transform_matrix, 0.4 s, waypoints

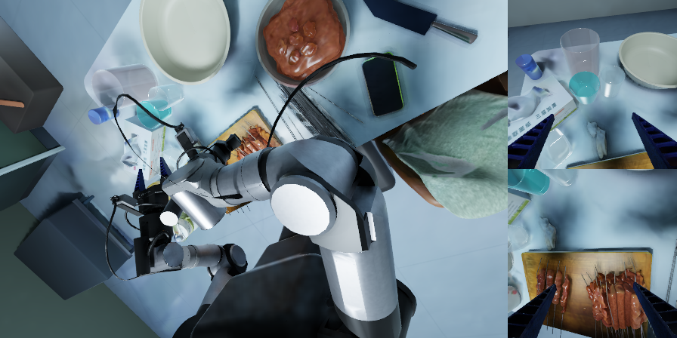R 368 27 177, 21 27 -94, 0 -96 -27, 103. L 443 230 240, 83 -10 -56, -13 -99 -2, 103. Camera 392 -399 787, -19 51 -84, -60 -74 -32
right matrix: 0.977 0.001 0.212 0.368 -0.056 -0.963 0.265 0.027 0.205 -0.271 -0.941 0.177; gripper: 0.103
left matrix: 0.550 -0.132 0.825 0.443 -0.093 -0.991 -0.096 0.230 0.830 -0.024 -0.557 0.240; gripper: 0.103

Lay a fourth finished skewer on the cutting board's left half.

right matrix: 0.979 0.007 0.202 0.370 -0.050 -0.960 0.275 0.019 0.196 -0.280 -0.940 0.182
